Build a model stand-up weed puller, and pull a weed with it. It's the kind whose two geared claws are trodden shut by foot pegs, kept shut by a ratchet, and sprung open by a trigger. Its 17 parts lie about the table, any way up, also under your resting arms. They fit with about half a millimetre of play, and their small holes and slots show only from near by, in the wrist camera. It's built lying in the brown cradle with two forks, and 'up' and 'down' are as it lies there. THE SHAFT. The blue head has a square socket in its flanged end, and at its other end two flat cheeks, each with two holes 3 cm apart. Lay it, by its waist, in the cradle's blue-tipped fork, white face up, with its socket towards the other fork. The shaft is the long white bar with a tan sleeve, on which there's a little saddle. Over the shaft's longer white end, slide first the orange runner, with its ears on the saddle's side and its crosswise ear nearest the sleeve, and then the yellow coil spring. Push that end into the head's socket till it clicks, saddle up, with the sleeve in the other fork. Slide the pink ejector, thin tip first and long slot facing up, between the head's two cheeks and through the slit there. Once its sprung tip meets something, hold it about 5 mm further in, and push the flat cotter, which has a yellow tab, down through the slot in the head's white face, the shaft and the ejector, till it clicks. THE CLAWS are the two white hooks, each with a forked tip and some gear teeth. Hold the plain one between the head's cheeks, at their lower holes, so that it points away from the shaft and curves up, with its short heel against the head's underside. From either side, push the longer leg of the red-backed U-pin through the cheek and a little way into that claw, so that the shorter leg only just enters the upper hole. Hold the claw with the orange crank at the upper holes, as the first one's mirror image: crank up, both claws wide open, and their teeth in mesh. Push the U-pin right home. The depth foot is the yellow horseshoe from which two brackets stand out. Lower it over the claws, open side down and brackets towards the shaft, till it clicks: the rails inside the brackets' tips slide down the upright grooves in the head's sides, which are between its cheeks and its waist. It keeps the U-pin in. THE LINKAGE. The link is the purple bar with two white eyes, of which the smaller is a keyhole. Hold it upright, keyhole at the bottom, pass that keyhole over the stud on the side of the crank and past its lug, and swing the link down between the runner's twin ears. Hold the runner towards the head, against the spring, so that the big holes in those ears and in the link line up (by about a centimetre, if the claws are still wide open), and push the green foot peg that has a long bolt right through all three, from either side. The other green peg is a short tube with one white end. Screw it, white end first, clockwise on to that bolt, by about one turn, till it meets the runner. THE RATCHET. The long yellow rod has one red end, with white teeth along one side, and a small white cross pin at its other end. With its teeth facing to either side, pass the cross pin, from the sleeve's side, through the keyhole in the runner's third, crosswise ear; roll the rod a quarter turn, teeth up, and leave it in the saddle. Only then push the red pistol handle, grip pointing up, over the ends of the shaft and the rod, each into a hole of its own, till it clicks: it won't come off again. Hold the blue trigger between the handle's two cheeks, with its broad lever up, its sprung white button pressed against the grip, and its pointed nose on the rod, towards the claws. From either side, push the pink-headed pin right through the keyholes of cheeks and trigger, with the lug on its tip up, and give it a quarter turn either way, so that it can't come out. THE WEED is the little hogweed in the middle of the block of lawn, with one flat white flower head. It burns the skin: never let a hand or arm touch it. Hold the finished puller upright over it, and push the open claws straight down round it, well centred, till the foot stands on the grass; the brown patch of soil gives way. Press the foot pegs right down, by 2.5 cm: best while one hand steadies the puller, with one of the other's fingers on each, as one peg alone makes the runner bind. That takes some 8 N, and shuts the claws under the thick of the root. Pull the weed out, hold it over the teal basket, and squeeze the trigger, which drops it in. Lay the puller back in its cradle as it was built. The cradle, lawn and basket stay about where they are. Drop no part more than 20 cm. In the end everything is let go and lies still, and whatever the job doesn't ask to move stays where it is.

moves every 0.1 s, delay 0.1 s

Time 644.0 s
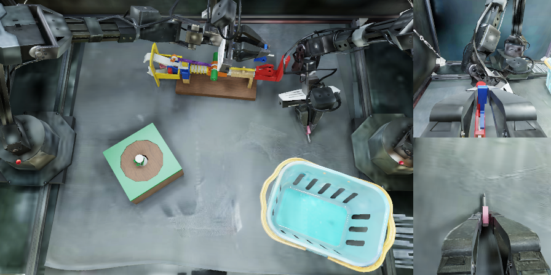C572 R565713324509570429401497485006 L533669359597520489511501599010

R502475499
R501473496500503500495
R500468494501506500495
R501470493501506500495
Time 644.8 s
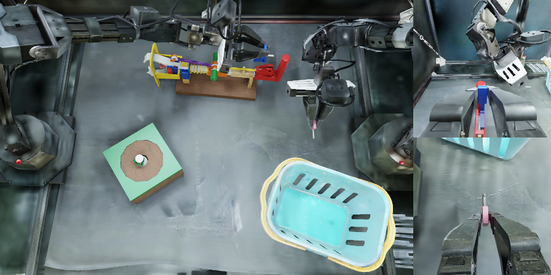C572 R563695320494573432400494501006 L533669359597521489511501599010

R484495488501522503495
R484496489500522503495
R485496490499522502495
R486495491499522502495
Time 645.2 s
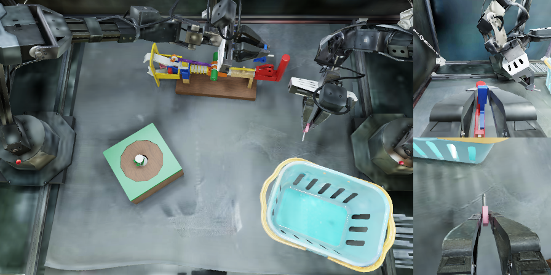C572 R557692317473575439405489528006 L533669359597521489511501599010

R487495492498522502495
R487495493497522503495
R488495495497522503495 L504504501
R489495497496522502495 L507509499
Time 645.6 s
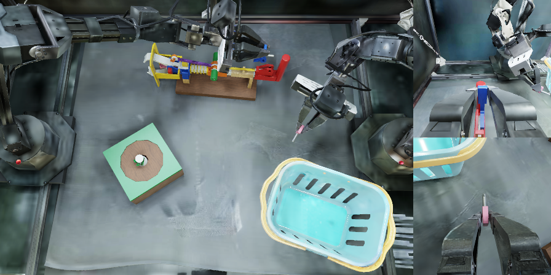C572 R552689315455573448416485553006 L533670359597521490510501599010

R491496498495522502495 L510510500
R492496498494522502495 L512508499
R493496500493522502495 L511505498
R494497500493522502495 L509502497
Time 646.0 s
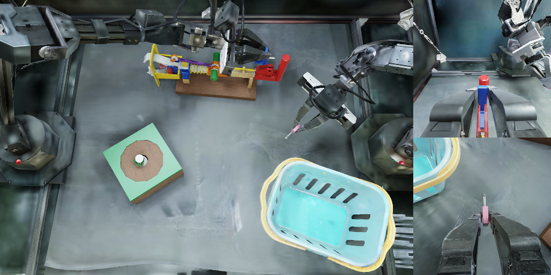C572 R549686314439568460434485573006 L535674360597522490509502600010

R496498502492522502495 L509500495
R497498503492522503495 L508499495
R497498505491522503495 L507497495
R496499507491522502495 L506496497
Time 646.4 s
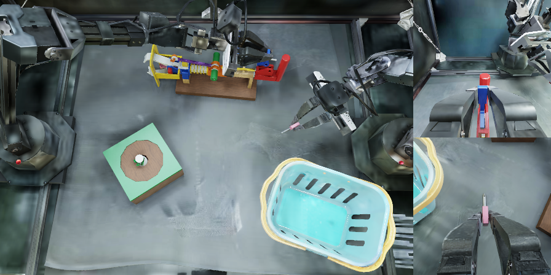C572 R547683315427562472456488589006 L536676360597521490509502600010

R493502509492521501495 L505496496
R491504511493520500495 L505495496
R493505508495514499495 L504496496
R494506507496511499495 L504496496
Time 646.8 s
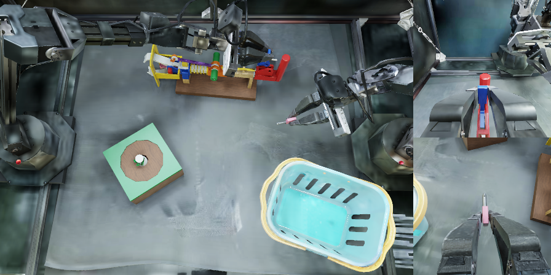C572 R545682318419558486479494598006 L537676360597521490509502600010

R495507507497509498495 L504496496
R495508507497509497495 L504496496
R494508506498508497495 L504496496
R494508507498508497495 L503497497
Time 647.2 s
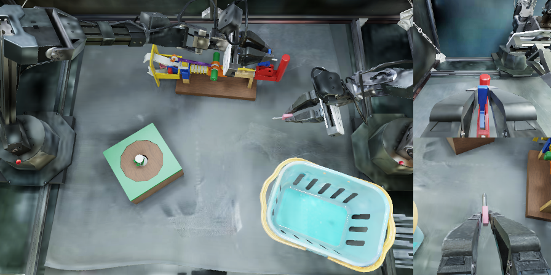C572 R543682321418557494490496599006 L537676360597521490510502600010

R494507507498507498495 L503498497
R495506505498505498495 L501499499
R497505503499503498495
R498505502
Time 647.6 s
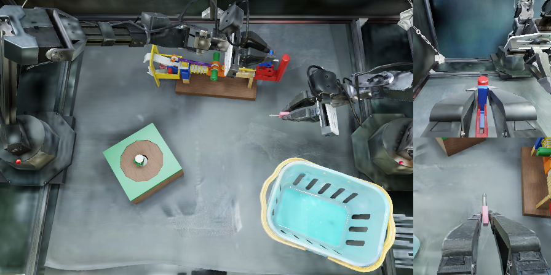C572 R541683322418558499496497600006 L537675359597521490510501599010

R498504502
R498504502
R498504502
R498504502
R498504502
R498504502
R498504502
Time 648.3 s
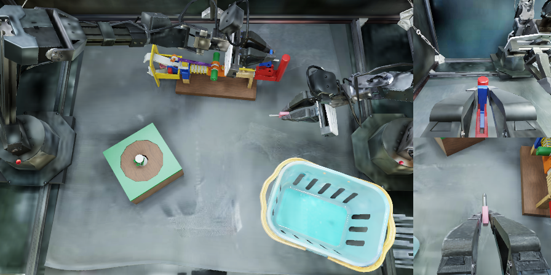C572 R541683322419558499497497600006 L538675359597521490510501599010

R498502501
hold
hold
hold
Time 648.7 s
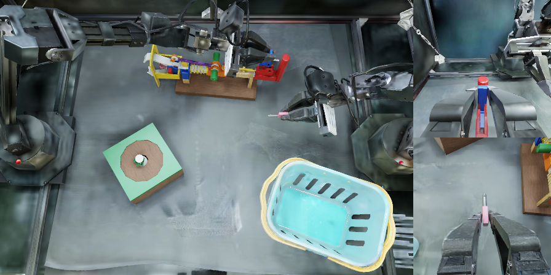C572 R541684323419559499497497600006 L538675359597521490510501599010

R494501505500505499495
R489502510500511499495
R486503511500514498495
R486503511500515498495
R487503504499512498495
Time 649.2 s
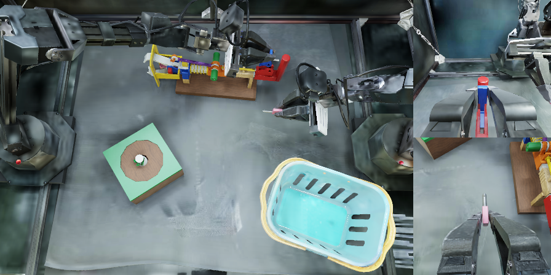C572 R537684325421560509510498599006 L538675359597521490510501599010

R487502496497509499495
R495501511503511499495
R504500529509515498495
R505498528508512499495
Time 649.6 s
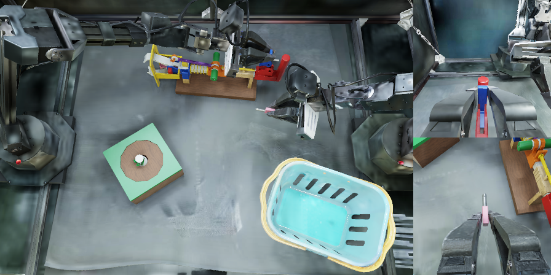C572 R533685327424562520523496597006 L538675359597521490510501599010

R498501509502510499495 L501500500500500502491
R490502493497509500495 L502501499
R492503492499513499495 L502500499500500503491
R495502498502517499495 L502500497500500503491
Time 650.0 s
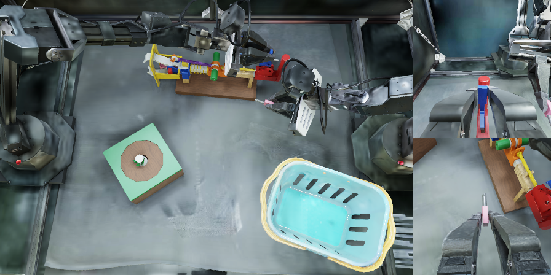C572 R532686330429562532537494593006 L538676360597523490510501600010

R500500503505520499495 L502499496
R503499504506520499495 L502497497
R504497505506520500495 L501498496
R504495507505521500495 L501497496
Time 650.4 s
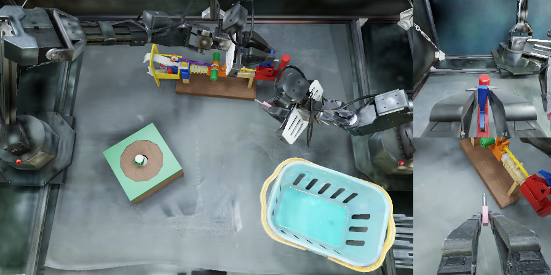C572 R532686330439562550557490581006 L538676360596525490510501600010

R503495509503521501495 L501497497
R503495510502521501495 L501498496
R501497512501521502495 L501497497
R499497514500521503495 L501497497
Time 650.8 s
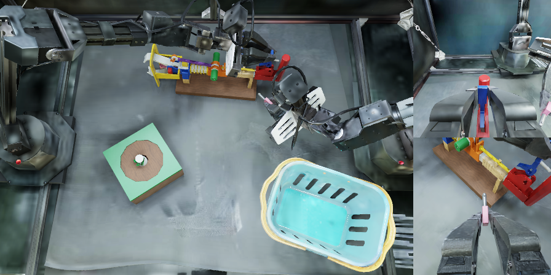C572 R532686333454560565576489564006 L538676360596525490510501600010

R499498515500521503495 L501497497
R499498515499521503495 L501497497
R500499516500521503495 L500497498
R501500517500521503495 L500499498
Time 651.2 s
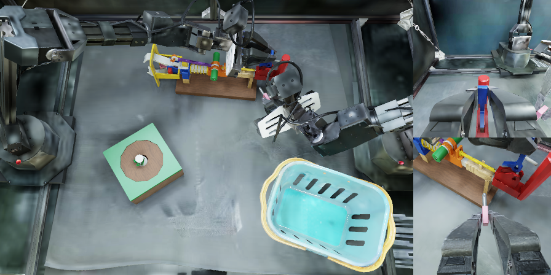C572 R531686336470561574590493543006 L538676360596525490510501600010

R502501516500522502495 L500498498
R503501515500521502495 L500497498
R503499511501514502495 L500497498
R504499511501514502495 L500498498
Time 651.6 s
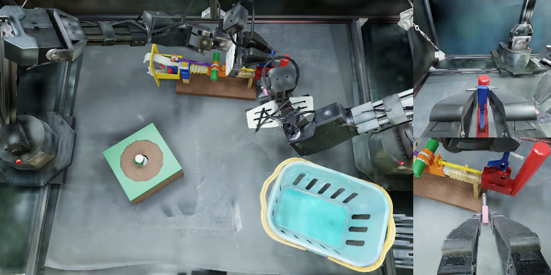C572 R531688340487561578598495520006 L538676360596525490510501600010

R503500510501516502495 L500498498
R503500510501514502495 L500498498
R504500510502515501495 L500498499
R505501509502517501495 L500498499
